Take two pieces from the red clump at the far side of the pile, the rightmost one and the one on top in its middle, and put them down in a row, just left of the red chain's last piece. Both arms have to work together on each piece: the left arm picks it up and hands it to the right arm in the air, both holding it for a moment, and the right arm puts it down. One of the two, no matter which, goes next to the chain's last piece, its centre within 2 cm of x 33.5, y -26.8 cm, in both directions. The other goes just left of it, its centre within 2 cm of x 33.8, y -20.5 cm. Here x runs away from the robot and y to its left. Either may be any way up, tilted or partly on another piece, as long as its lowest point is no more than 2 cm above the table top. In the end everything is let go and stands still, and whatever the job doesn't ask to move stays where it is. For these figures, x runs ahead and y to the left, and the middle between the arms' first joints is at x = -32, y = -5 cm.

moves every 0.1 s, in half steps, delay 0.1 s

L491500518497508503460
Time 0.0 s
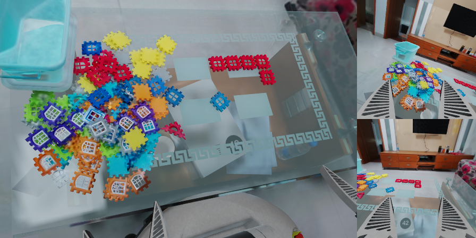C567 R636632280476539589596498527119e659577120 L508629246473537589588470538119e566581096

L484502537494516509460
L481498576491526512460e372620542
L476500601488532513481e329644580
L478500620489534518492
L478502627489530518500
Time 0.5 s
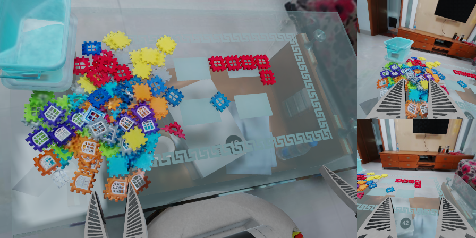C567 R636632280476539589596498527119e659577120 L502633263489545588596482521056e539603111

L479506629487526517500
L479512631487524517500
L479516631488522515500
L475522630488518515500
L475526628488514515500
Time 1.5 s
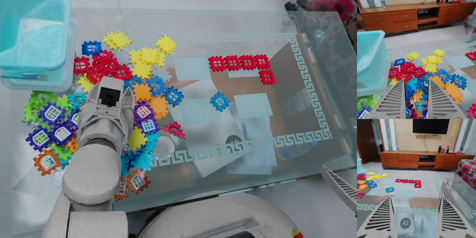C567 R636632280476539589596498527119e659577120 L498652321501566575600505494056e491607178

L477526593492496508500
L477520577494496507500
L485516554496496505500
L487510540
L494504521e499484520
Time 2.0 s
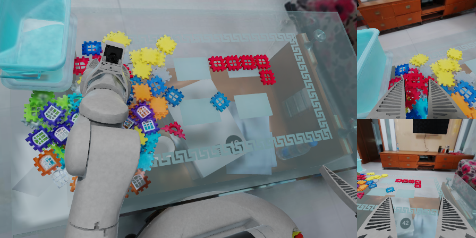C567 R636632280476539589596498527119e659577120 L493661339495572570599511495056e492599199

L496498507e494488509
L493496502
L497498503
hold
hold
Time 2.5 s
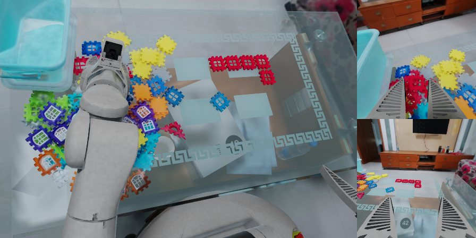C567 R636632280476539589596498527119e659577120 L493661341495571570599511496056e492598201

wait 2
L499512512498498499500
L500524523
L500520523
L498514516
L500512508
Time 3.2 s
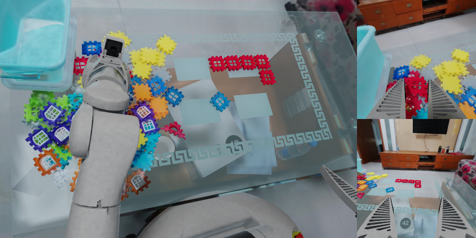C567 R636632280476539589596498527119e659577120 L493665344494572569599511497056e493597204

L499514504
L499512502
L500510500
L502506501
L502506499
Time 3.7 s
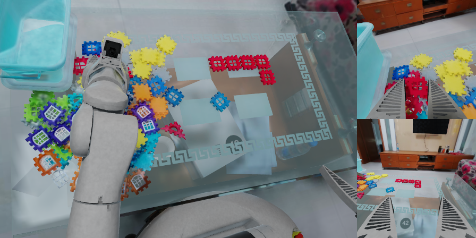C567 R636632280476539589596498527119e659577120 L492667345494572569599511497056e493597205

L502504499500500500495
L501504498500500500495
L498504499499500502495
L498502499499500502495
L501502498500500500495
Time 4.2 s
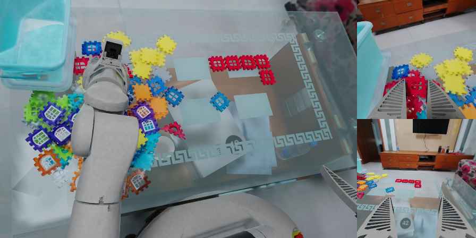C567 R636632280476539589596498527119e659577120 L492668345494572569599511497048e493597205

L500500500500500500495
L500500500500500500495
L498500499500500500495
L498500499500500500508
hold
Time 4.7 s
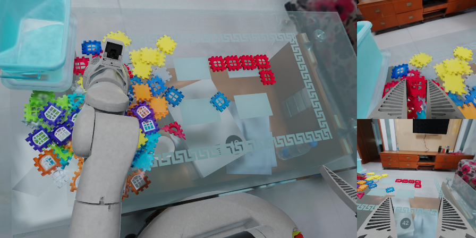C567 R636632280476539589596498527119e659577120 L493668345494572569599511497047e494597205

hold
hold
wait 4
R491496502503496503460 L501488498
R482492504507492506460 L502476494
R471486507513486512461 L504472493499500489500
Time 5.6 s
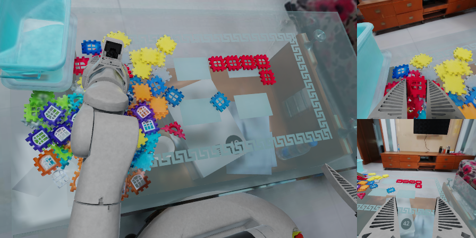C567 R635632280473537589595499530075e660579121 L492666345494572570599511497047e493596204

R462482508516482517484 L508476492497500481500
R462480510518480517494 L519462484494500467500
R461478512519480515500 L533450478492502454500
R461478512519480515500 L543444470490502452500
R460478510518480517500 L553442465490502454500
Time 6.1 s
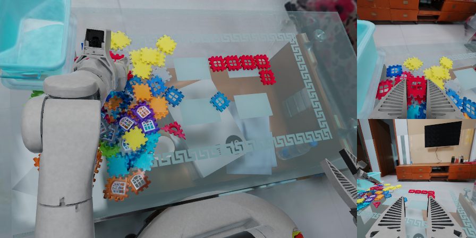C567 R625627281453519586588507547059e663586125 L498655340518573566598479496047e489592204

R460478510518482517500 L572444457490504454500
R461478512519482515500 L583444454490504452500e476480487
R459476512519480515500 L595448447490504452500e465472476
R459476512518480517500 L583450440488502453500
R459476512518480517500 L596448429487504451500
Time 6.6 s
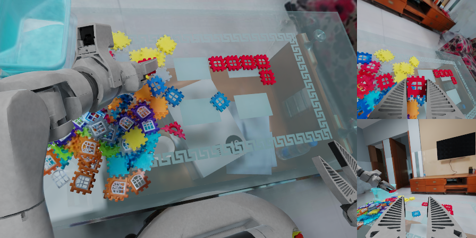C567 R616623283439500579578511561059e666597134 L518641331547564561583444496047e485589202

R459476512518480517500 L605454425485506450500e484502467
R459476512520482518500 L610460424485506450500e497518466
R461476512521482516500 L609464428484504452500
R463476513519480515500 L608470432485504455500
R461476512518480517500 L612470433486506453500
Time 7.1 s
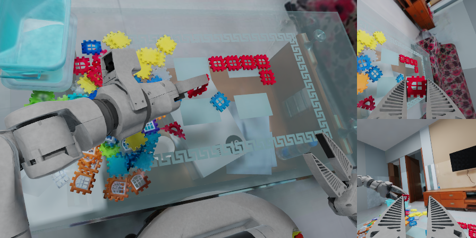C567 R605619284427479565564512576059e665610148 L545626314574542552549413501047e483592194

R461476512518482517500 L611474435485506455500e500520461
R463476513519482515500 L611476437485508455500e502518461
R468478512517484515500 L594474443485506455500
R472480511515486512500 L596474443486508453500
R481484509512490509500 L586478451489508458500
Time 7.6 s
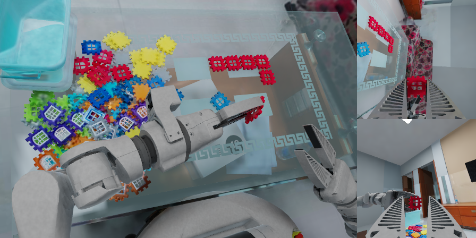C567 R596614285422460549549509587059e662620164 L572617299589513544509401510047e486600186

R487486509509494506500 L569482461489506464500e522524489
R493492504505498504500e516504519 L549486472491506473500e509510496
R498494501e525500509 L529492483495504482500
L515494492499502489500
L510498492
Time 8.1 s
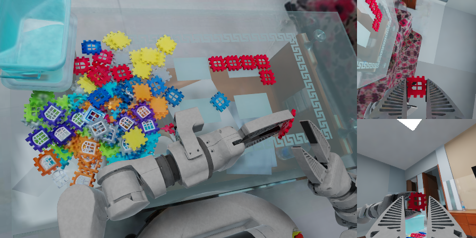C567 R593612286422455543546506589059e662623171 L585614292591492540484403517047e491605184

L505500495
L504498495
L504498495
L504498495
L504498495
L503498497
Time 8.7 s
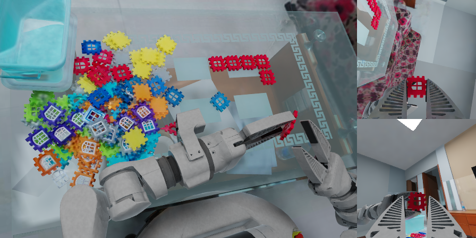C567 R594612286422455543546506589059e662623171 L586614292591492540484403517047e492606184

hold
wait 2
R487498509
R477496516
R472498517499498502500
R473500515
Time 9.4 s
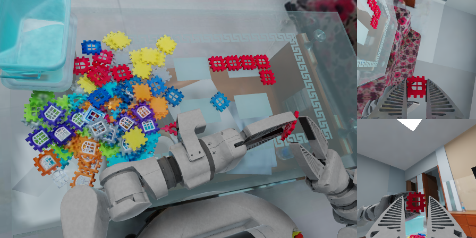C567 R591611288422454543546506589059e662623173 L586613292592492539484403517047e492606184

R478500511
R486500505e506502508
R491502502500500500495e511500505
R498502501501500498495
R499500502501500498495
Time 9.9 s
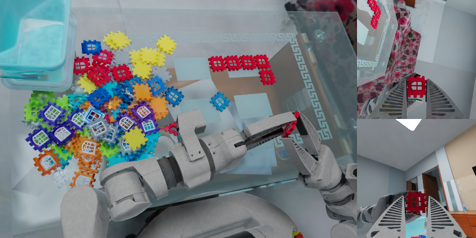C567 R587611290423454543545507589055e661624175 L586614292592492539484403517047e492606184

R498500499500500500495
R499502498500500500495
R499502498500500500495
R500502500500500500495
R500500500500500500495
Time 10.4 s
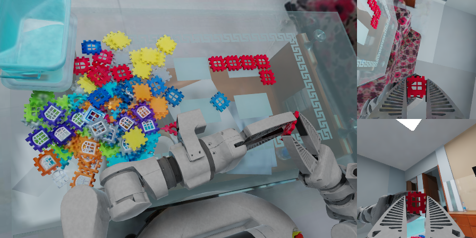C567 R587611290423454543545507589049e661624175 L586614292592492539484403517047e492606184

R500500500500500500495
R500500500500500500508
L500500500500500500514
L500500500500500500510
L500500500500500500505
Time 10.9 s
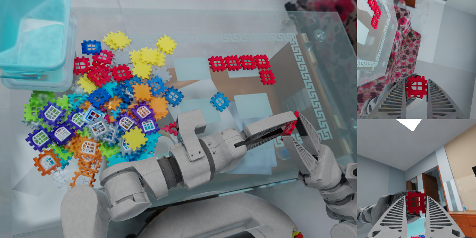C567 R587611290423454543546507589049e662624175 L586614292592492539484403517056e491606184

hold
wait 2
R516498502499500498500 L483504508499496510500
R531496506 L469510516499494520500
R548504523481510486500 L437520533501490535500
R555512536466520474500 L418524544502488546500
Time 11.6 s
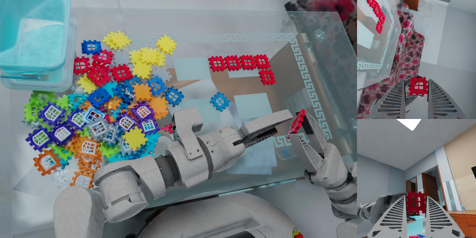C567 R592610293423457546548508588049e665623174 L582615293591501541494402517056e488603183

R543530541461520467500 L405522551501486550500
R532542548461520467500 L401524550501486550500e452434501
R524550563461520469500 L397524551503486551500
R516558571459520468500 L395528552503486551500
R509564581461520469500 L396530555503486551500
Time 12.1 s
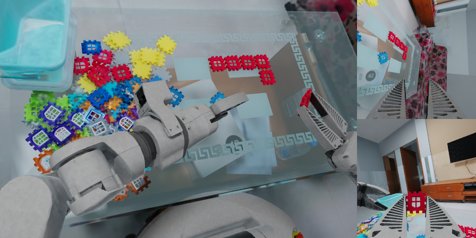C567 R604618310429497570569518570049e682615167 L559623304577539551534408518056e477589183

R503564588463520469500 L396530555501486550500
R499566593463522469500 L398530553501488550500
R491566593465520468500 L398530555503488551500
R491568593467520468500 L402530556503486549500
R493568593467522468500 L409532554504486547500
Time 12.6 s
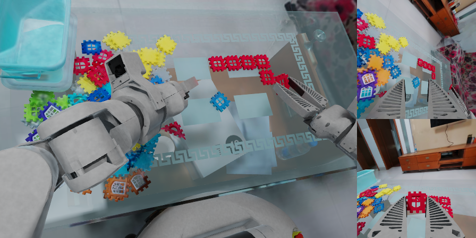C567 R606640332451542576587517547049e679620192 L534634316546568557569432524056e474580188

R489570584467522470500 L417536552503488549500
R485568577466522472500 L422538551503488549500e506482539
R481560555471518478500 L432538550504488547500e511486542
R474548536474514482500 L428534551504486547500
R482540522484508489500e453476551 L446540547504486547500
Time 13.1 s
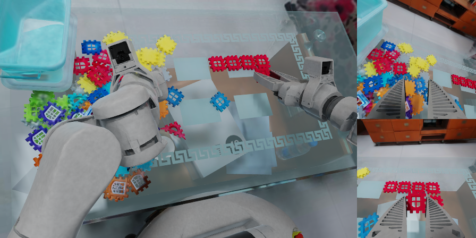C567 R606661350481573566597503524049e650621225 L513648327506579561589468532056e477578198

R480528513495502496500e502488523 L457548544504488547500
R503516511 L475544537502490538500
R503504505 L483538531502490532500
L482518528503492526500
L465488536509490521500e515392581
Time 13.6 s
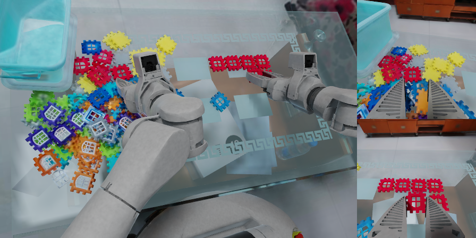C567 R604667352485577563598501522049e646618231 L508666332475577559593501538056e485578212

Re513498506 L462462539511490513500e512428549
Re513498506 L475450539511494505500
R507498504 L491476516
L495494505
L496494505
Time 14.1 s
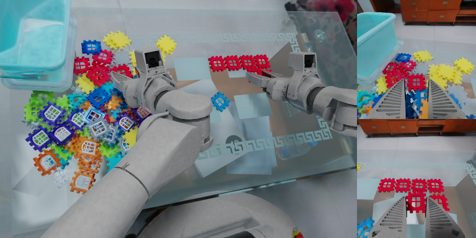C567 R604666352485577563598501522049e647618231 L504663337467572560591507541056e487566221

L497496503
L497496503
L497496503
L498498501
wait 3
R500510500 L495512511
R502520501 L490524520
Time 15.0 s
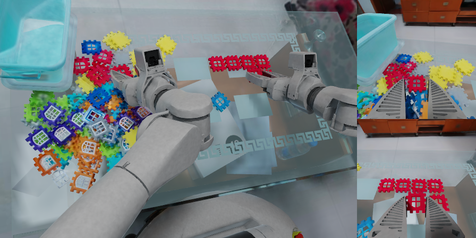C567 R604667352485577563598501522049e647618231 L503663337466572560590507542056e487566221

R506522502 L495524519
R506520500 L499522510
R504518499 L501518504
R505518497e521500499 L502518501e509498511
R505514497e520500501 L502514501e509494511
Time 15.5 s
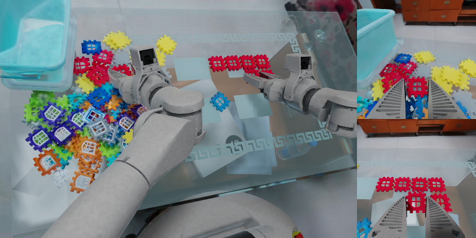C567 R603671352484576562597502522049e649618231 L502670339466572560590508542056e490568223

R510510501 L502500507
R502508499 L503500505
R501506498 L504504501
R501506498500500500514 L504504501500500500495
R501506498 L504504501500500500495
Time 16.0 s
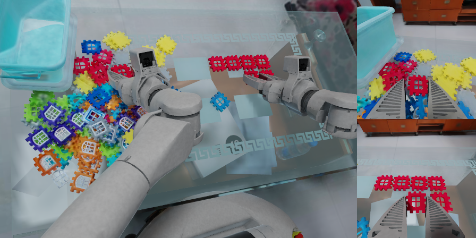C567 R604672353485576563598501522052e652618231 L501670340466572560590507542055e490567224

R503506497498500499496 L502504501500500500495
R503506497498500499495e510498503 L500504500500500500495e505492505
R502504499e510498503 L501504498500500500495e503492505
R503498503 L504500499499500498495
L506502500498500499495
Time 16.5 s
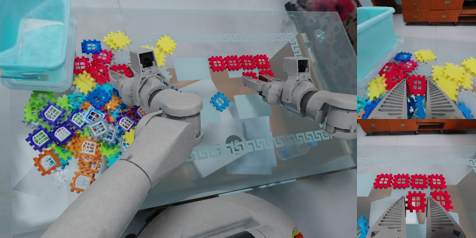C567 R604673352485577562598501522055e653618231 L501670340465572561590508543046e491566225

L504502499498500499495
L501502498500500500508
hold
hold
hold
